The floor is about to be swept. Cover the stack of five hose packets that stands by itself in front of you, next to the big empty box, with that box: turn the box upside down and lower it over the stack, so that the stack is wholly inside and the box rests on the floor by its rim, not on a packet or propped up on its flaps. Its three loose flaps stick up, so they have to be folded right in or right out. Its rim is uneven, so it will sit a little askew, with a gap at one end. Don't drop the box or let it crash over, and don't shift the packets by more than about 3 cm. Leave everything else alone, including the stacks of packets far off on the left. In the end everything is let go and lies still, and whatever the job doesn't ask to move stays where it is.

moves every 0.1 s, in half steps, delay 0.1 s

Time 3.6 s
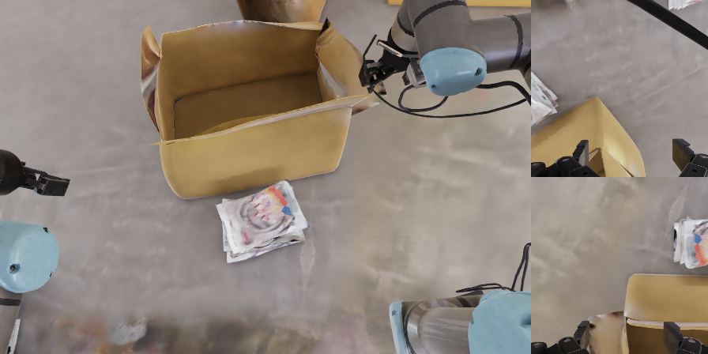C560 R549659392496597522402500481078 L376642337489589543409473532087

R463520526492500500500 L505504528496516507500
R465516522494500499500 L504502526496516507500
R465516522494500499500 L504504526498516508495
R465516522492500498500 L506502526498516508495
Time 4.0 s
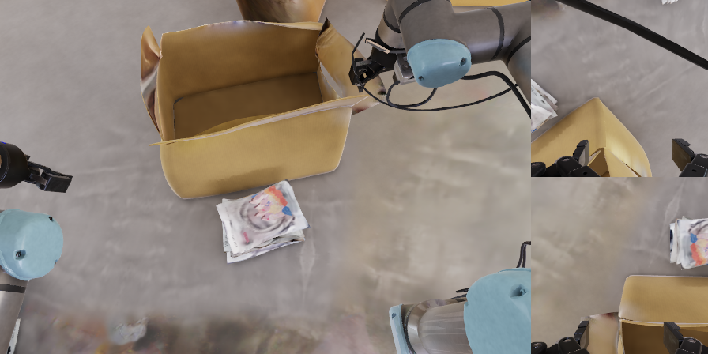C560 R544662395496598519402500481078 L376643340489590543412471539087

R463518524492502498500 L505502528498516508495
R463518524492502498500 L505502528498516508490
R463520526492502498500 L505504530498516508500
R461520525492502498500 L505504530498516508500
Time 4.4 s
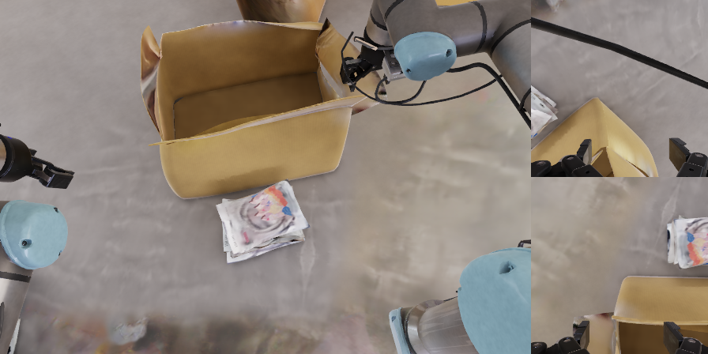C560 R540664398497599516402500481078 L377643343489590543416469545082

R461520525492500498500 L505504530498516508500
R465518522494500499500 L504502526498516508504
R465516522494500499495 L504502526498516508500
R465516522494500499495 L504502526498516508500
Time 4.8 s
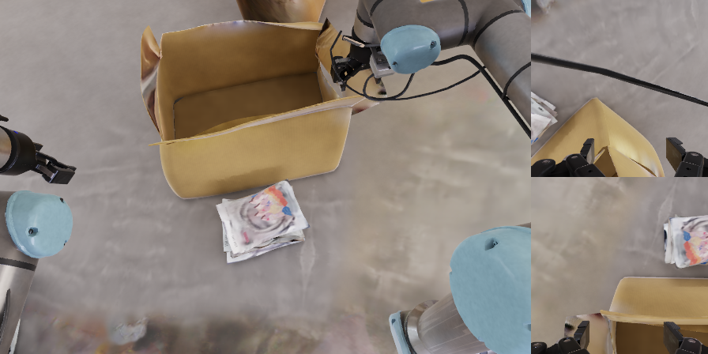C560 R536666401498599513402500482078 L377644346489590543420467550077

R465518524492500498495 L505502528496516507500
R463518526492502498490 L505504528496516507500
R463520526492502500500 L505504528496516507500
R461520525492502500500 L505504528496516507500
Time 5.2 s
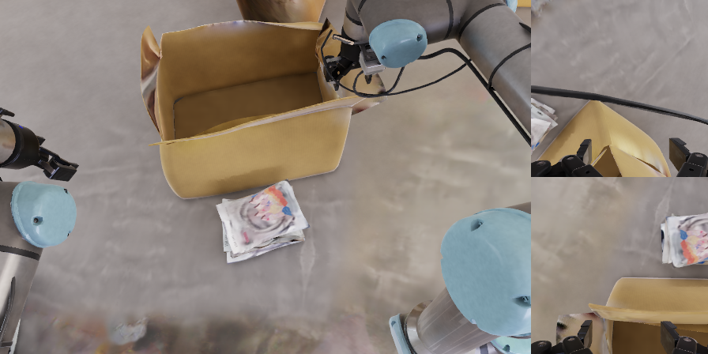C560 R531668403498599510402500482073 L377644349489590542425465556082

R461520525492502500500 L505504528498516508500
R465518522494500499505 L506504526498516508500
R466520520494500499500 L506504526498516508500
R468524519 L506504526498516508500
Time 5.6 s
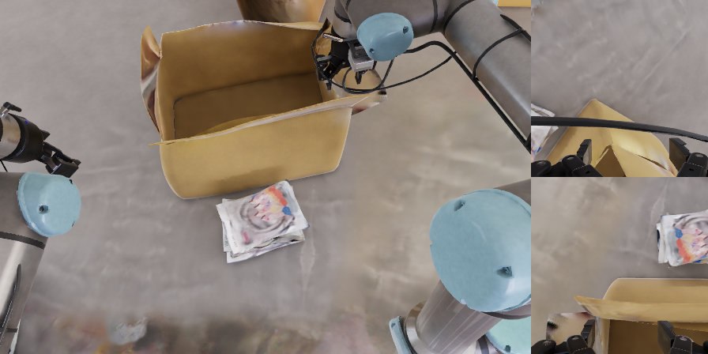C560 R527671406499600507402500482068 L378645352489590542430464561082

R469528517494500499500 L505504528498516508500
R467532516 L505504528498516508500
R467534516 L505504530498518508500
R467534516496502499500 L505504530498518508500
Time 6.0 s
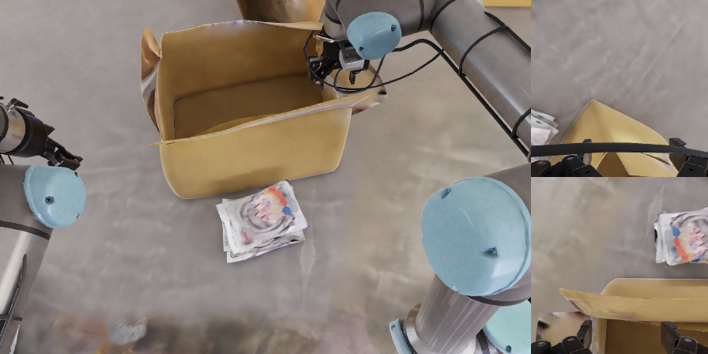C560 R523674408499600505402500482073 L378645355489590542435462566082

R467534516496502499500 L505504530496518507500
R472528513 L504502526497514505500
R480532507 L504502526497514505500
R485534502 L504504524496514507500
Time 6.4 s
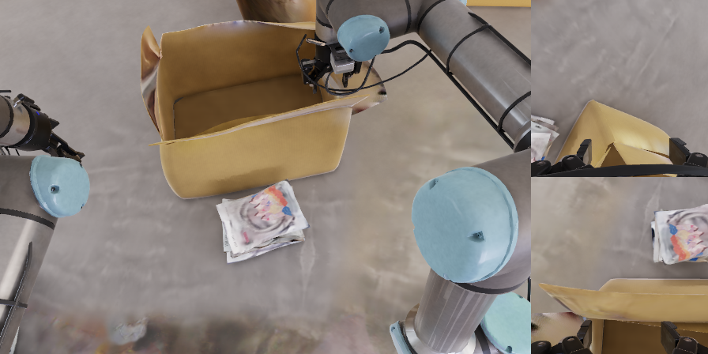C560 R520678410500600503401500483073 L379646359489590541441461571082

R490540498 L504504526498516508500
R494546492502500500500 L504506526498516508500
R496548491 L503506528498516508500
R497550489 L505504530498518508500
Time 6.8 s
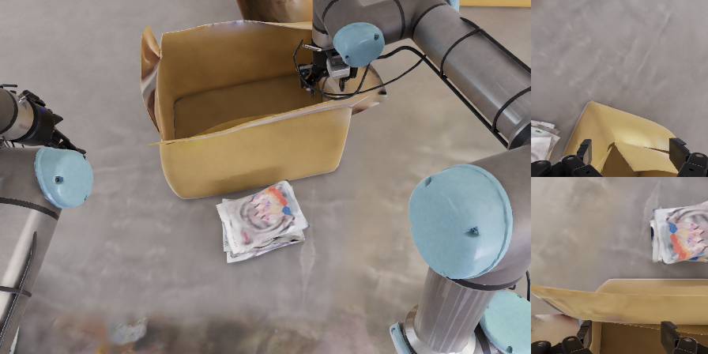C560 R518683410500600503401500483073 L379646362489591541447460575082

R497548489504500501500 L505504530498518508500
R497540489 L506504526498516508500
R497540487 L506504526498516508500
R500540485506500501500 L506504526496514507500
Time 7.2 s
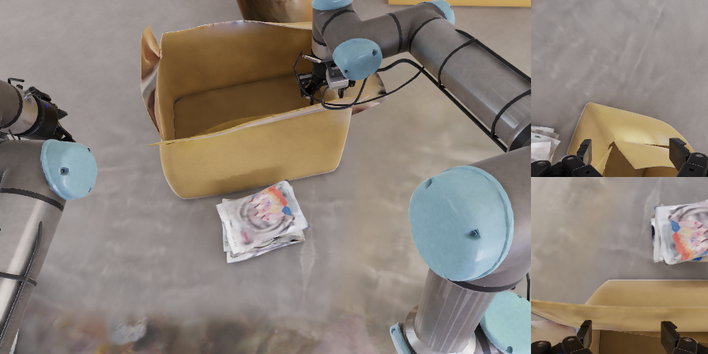C560 R518689409499600504401500483073 L380647365489591541453459578082

R502542486 L506504526496516507500
R502544484506500501500 L505504528496516507500
R502544484 L505506528496516507500
R502544484506500500500 L505506528498516508500
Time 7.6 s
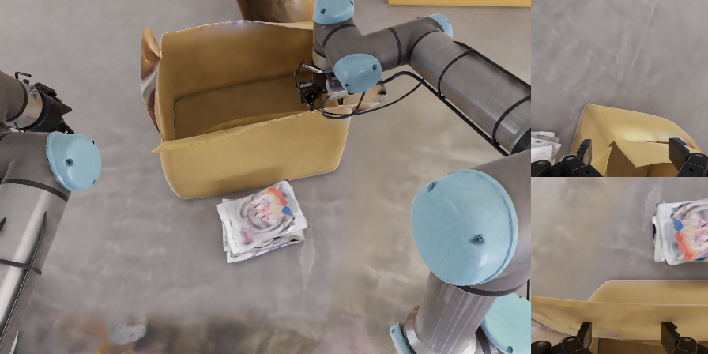C560 R518694407499600506401500483073 L380647368489591540459459582082

R502546482 L505506528498516508500
R502540484 L504504526499516506500
R502540484506500501500 L504504526499516506500
R502540484 L504504526499516506500
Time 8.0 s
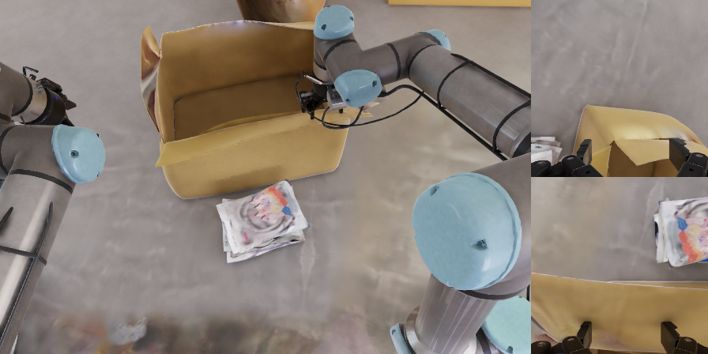C560 R518699405499600508401500483073 L381648371489591540466459585082

R502542484 L503504528497516505500
R502544484506500501500 L503504528496516507500
R502546484 L503504528496516507500
R502546484506500501500 L503506528496516507500
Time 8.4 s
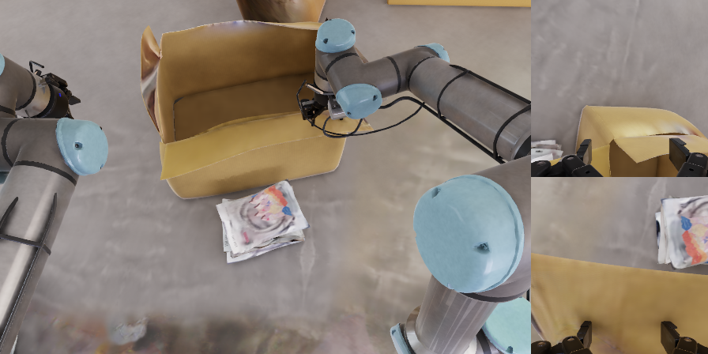C560 R518704404498600510401500483073 L381648374490591540473459587082

R502546484506500501500 L503506528498516508500
R502540484 L504506526498516508500
R502540484506500500500 L504506526498516508500
R502540484 L506504526498516508500
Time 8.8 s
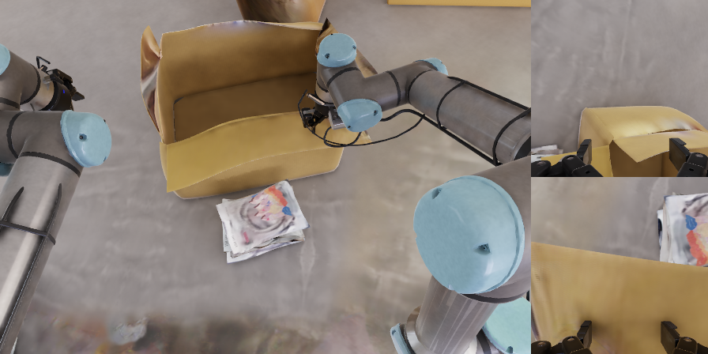C560 R519710402498599512401500483073 L381649377489591539480459589082

R502542484 L505506528498516508500
R504544484506500501500 L505506528496516507500
R504546484 L505506528496516507500
R504548483 L505506528496516507500
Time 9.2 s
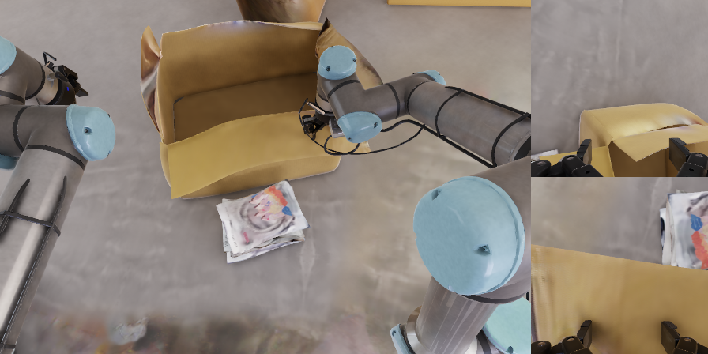C560 R519715400498599514401500483073 L382650380489591539487460591082

R502548482506500501500 L505506528496518507500
R502544484 L504506526499516506500
R504522491 L506506526499516506495
R507500498 L506506526499516506495
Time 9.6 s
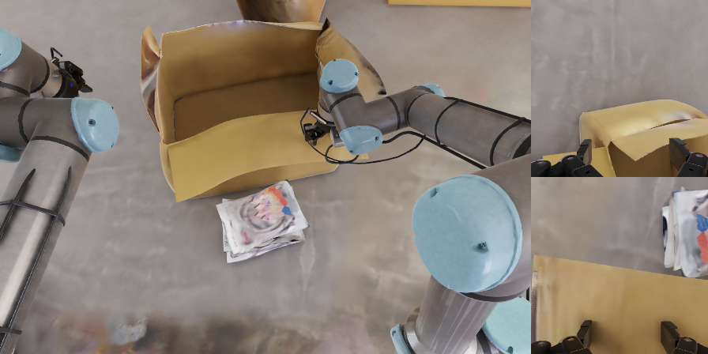C560 R519720398497599516401500483073 L382650383489592539494461592082

R510480502 L505504528499516506495
R511466507 L505504528497516505490
R512456509 L505506528496516507500
R512450511 L503506528496516507500
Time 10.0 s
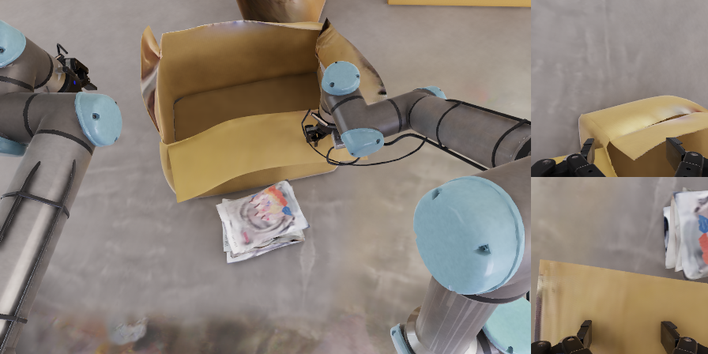C560 R520719398497599517401500483073 L383651386489592539501461592076

R512450511 L503506528496516507500
R512452511 L504506526498516508504
R511452513 L504506526498516508500
R513452514 L506506526499516506500
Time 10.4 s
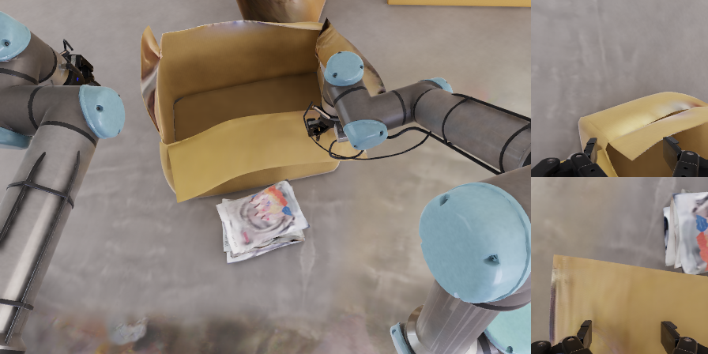C560 R522714399497599517401500483073 L383651389489592538508463592071

R513452516 L505506528499516506500
R513452516 L505506528497516505500
R513450516 L505506528496518507500
R513450516 L505506528496518507500
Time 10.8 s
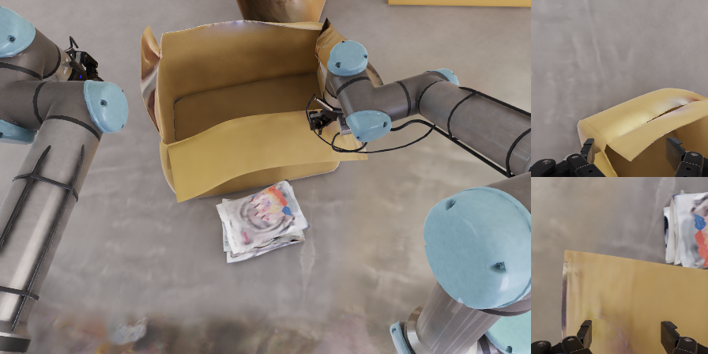C560 R523708400497599517401500483073 L384652392489592538516464592076

R513450516 L505508528496518507500
R513454516 L504508526496516507500
R514458520501498502500 L506508526499516506500
R514460524 L506508526499516506500
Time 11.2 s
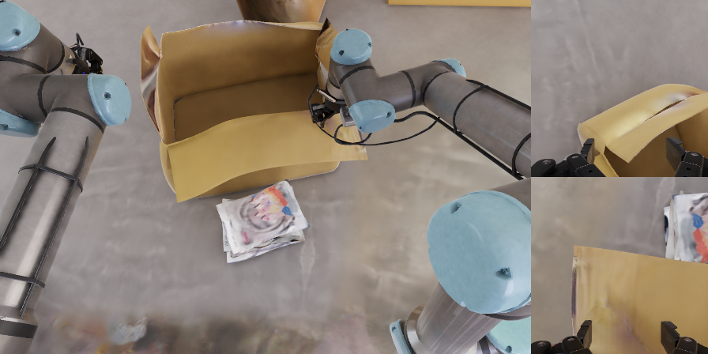C560 R525703402497599517401500483073 L384653396489592537523466591076

R515462531 L506506526499516506500
R516464533501498504500 L505506528498516508500
R516464535 L505506528496516507500
R516466535499498506500 L505506528496516507500
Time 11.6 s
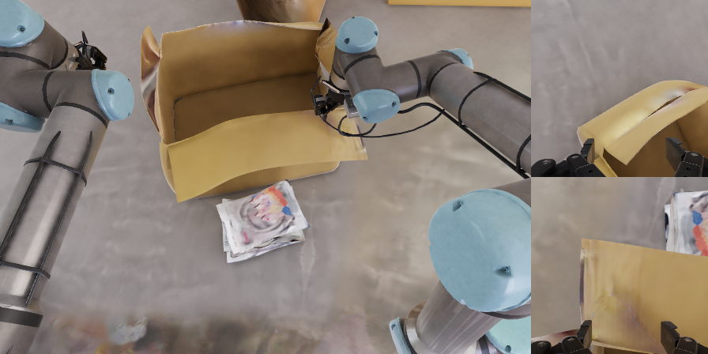C560 R526699405496598517402499482073 L384654399489592538530467590076

R515468537 L505508528496518507500
R514472533 L506508526497516505500
R515478537501498504500 L506508526497516505500
R515482539500496506500 L506508526497516505500
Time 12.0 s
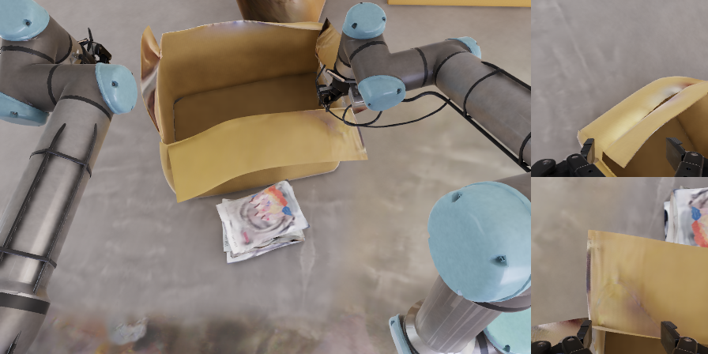C560 R528695409494598516402497482073 L385654402489592537537469588076

R516486543500496506500 L506508526499516506500
R515488545500496506500 L504508526498516508500
R517490548500496506500 L503508528498516508500
R517490548500496506500 L505506528498516508500
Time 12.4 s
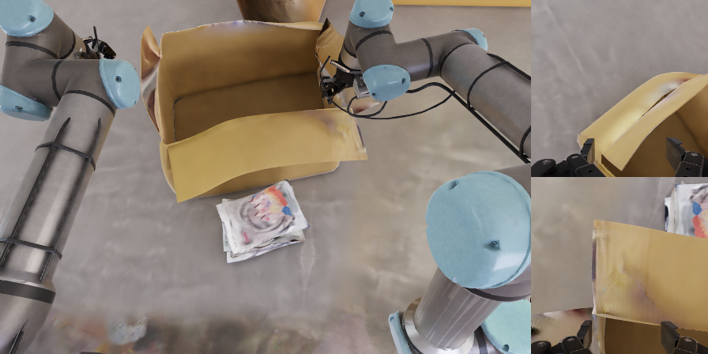C560 R530693414491598517402494480073 L385655405490592537543471585076

R517490548500496506500 L505506528496518507500
R516492543500496506500 L506506526497516505500
R513494545500496506500 L506508526497516505500
R513496545498496508500 L506508526497516505500
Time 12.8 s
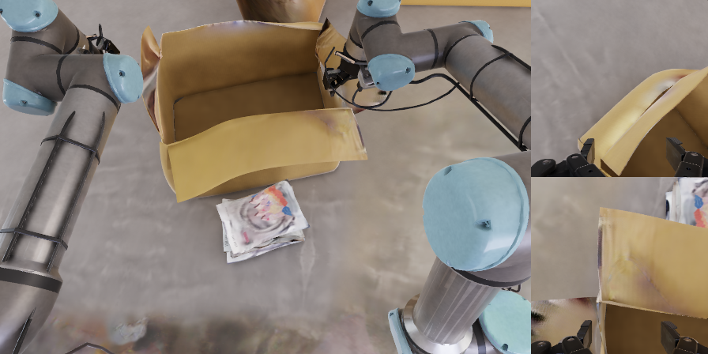C560 R532692419488598517403492479073 L386656408489593536550473583076

R513498547498496508500 L506508526497516505500
R515498547498496508500 L504508526496516507500
R514498549500496508500 L503508528496516507500
R514500549500496506500 L503508528496516507500
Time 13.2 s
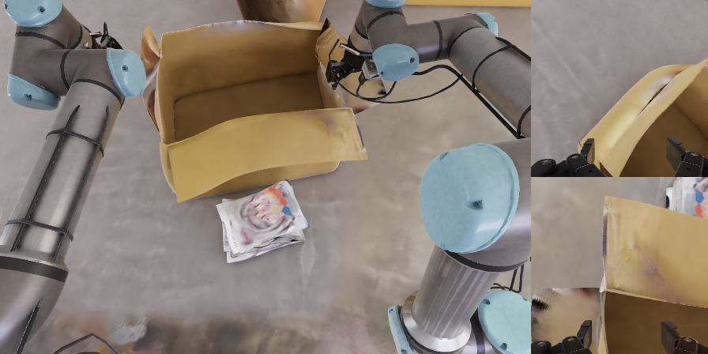C560 R533692425485598516403489477073 L386656411490593536556476579076

R514500549500496506500 L505508528498518508500
R513500545500496506500 L506508526499516506500
R515500545500496506500 L506508526499516506500
R515500547500496506500 L506508526499516506500
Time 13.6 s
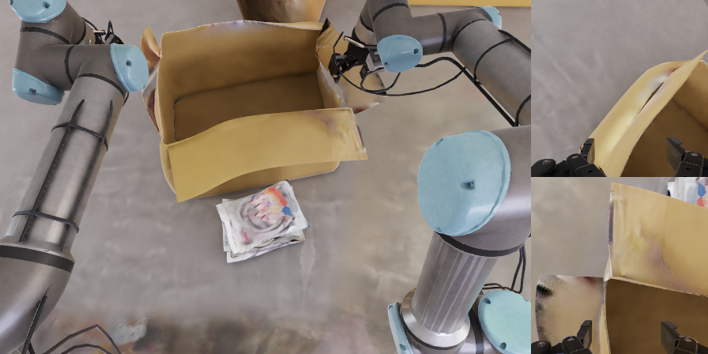C560 R535692430482597516404486475073 L387657414489593536562478576076

R515500547500496508500 L506508526497516505500
R514500549500496508500 L505508528497518505500
R514500549500496508500 L505508528496518507500
R514500549500496508500 L505508528496518507500
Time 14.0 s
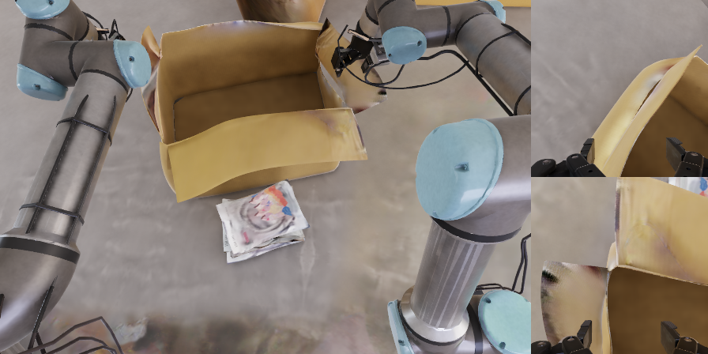C560 R537692436479596515405483474073 L387658417490593536567480572076

R514500549500496506500 L505508528496516507500
R513500545500496506500 L504508526497516505500
R513500545499496506500 L506508526497516505496
R515500545499496506500 L506510526497516505500
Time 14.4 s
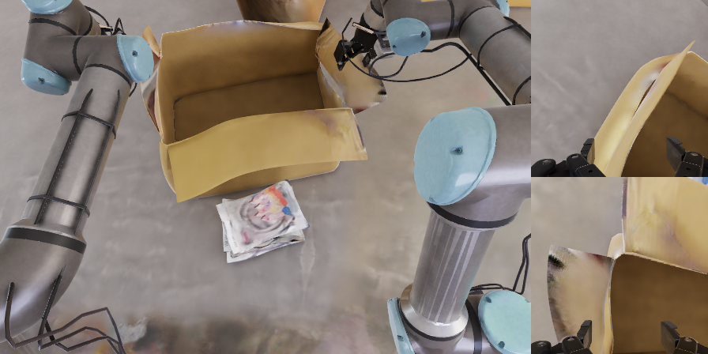C560 R538692441475596515406480472073 L388659420489593535572483567076

R515500547498496508500 L506510526497516505500
R515500547500496508500 L506510526499516506490
R514500549500496508500 L506510526498516508500
R514502549500496508500 L506510526498518508500
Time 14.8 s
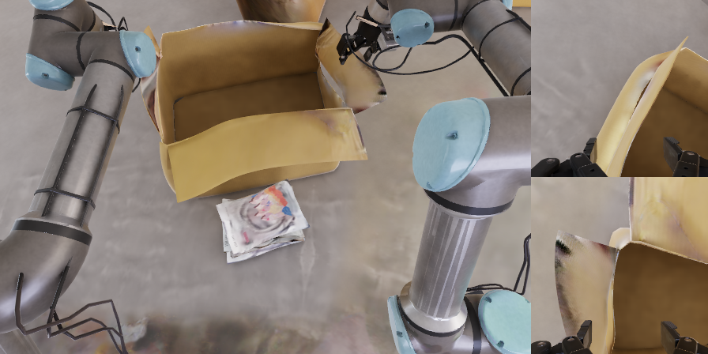C560 R540692447472595514407477471073 L388660423490593535577485562072

R514502549500496506500 L505508528496518507500
R515502545500498506500 L506508526497516505504
R515500545500498506500 L506508526497516505505
R515500545500496506500 L506508526497516505505
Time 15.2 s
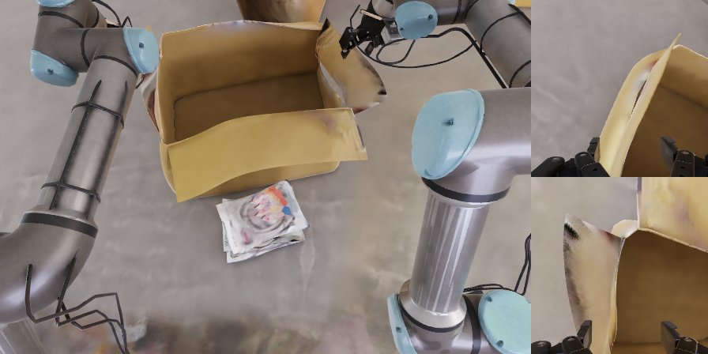C560 R542692452469594514408475470073 L389660426489593535581488557066

R515500547500496506500 L506510526497516505505
R514500549500496508500 L504510526497516505500
R514500549500496508500 L503510528497516505500
R514500549500496508500 L505510528496518507500
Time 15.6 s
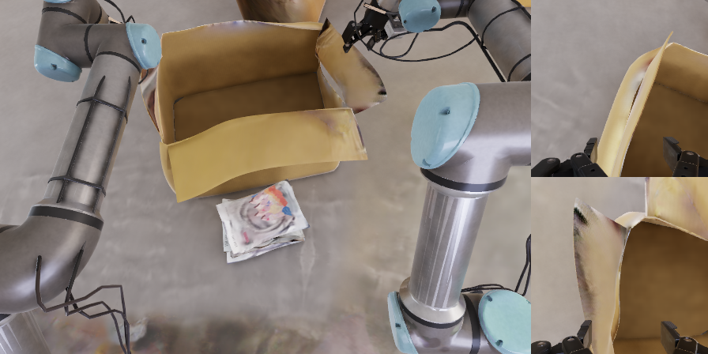C560 R543692458467593513409472468073 L389661429490593534585491551071

R514500549500496508500 L505510528496518507500
R513500545500496506500 L504510526499516506500
R513502545499496506500 L504510526499516506500
R515502545499496506500 L504510526499516506500
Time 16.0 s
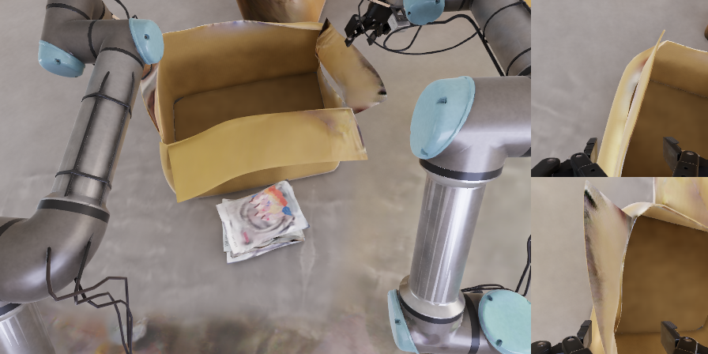C560 R545692464463592513411469467073 L389662433490594534589494545071

R515502547499496506500 L506510526497516505500
R515502547500496506500 L506510526497516505500
R515500545500496506500 L506510524497516505500
R514500543500496506500 L504508524497514505500
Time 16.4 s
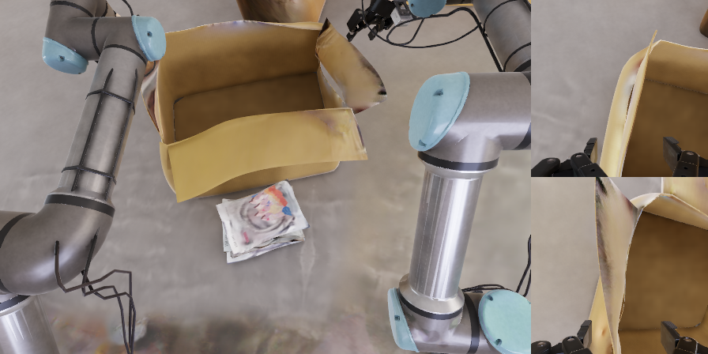C560 R546692469461591511412467465073 L390663436490594534592496540071

R513500538500498506500 L505508522497514505500
R512500536500498506500 L505508520497512505500
R511500532 L504508517499512504500
R509502529499498504500 L504508517499510504500
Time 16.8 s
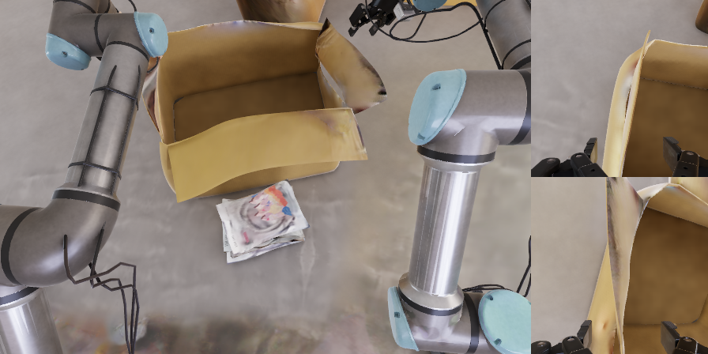C560 R548692474458590511414464464073 L390664438490594533594498534071

R507502520 L504508517499512504500
R505502514 L504508517499512504500
R502500509 L504508517497512503500
R503500505 L504508517497510503500
